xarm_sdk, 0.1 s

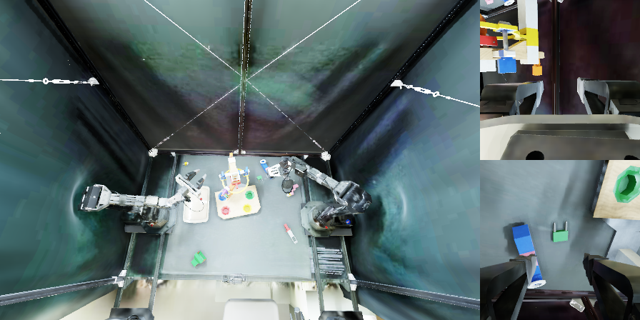R 230 -186 137, 3 30 -95, -35 90 27, 45. L 181 201 257, 78 -58 -23, 59 81 0, 38. Camera -218 19 1240, 44 -2 -90, 1 -100 2
right.set_servo_cartesian([230.2, -186.1, 137.5, 164.0, 7.8, -160.8])
right.set_gripper_position(617)
left.set_servo_cartesian([181.2, 200.8, 257.1, -179.5, 76.6, 144.2])
left.set_gripper_position(527)

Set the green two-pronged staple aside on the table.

right.set_servo_cartesian([256.2, -167.4, 115.5, 170.1, 3.2, -160.2])
right.set_gripper_position(624)
left.set_servo_cartesian([181.0, 200.8, 257.0, -179.6, 76.6, 144.0])
left.set_gripper_position(535)
